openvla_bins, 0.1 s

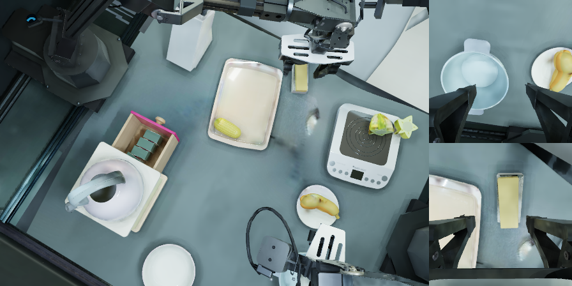R 204 -164 740, -4 20 98, 100 9 3, 60. L 185 235 620, 1 18 98, 31 -94 16, 61. Camera 766, -1 -18 -98

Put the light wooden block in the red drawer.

128 127 129 128 128 127 249 128 128 128 128 128 128 253
